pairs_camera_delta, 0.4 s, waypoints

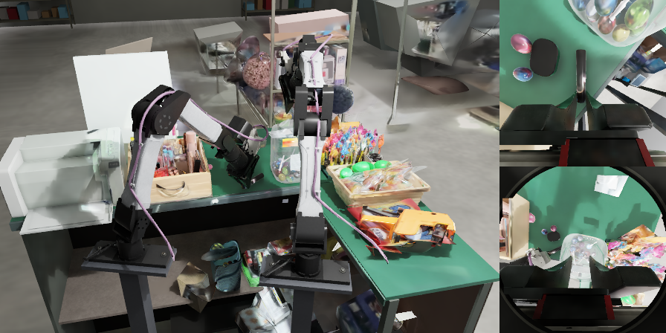R 140 -194 1395, -25 37 89, 92 -18 34, 37. L -11 55 1412, 42 45 79, 76 30 -58, 17. Camera 771, 0 -87 -50

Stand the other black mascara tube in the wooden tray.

R: grip=-1 | L: position x=-7 y=-5 z=+2 rotation rx=+1.3 ry=-2.9 rz=-1.4 grip=-17
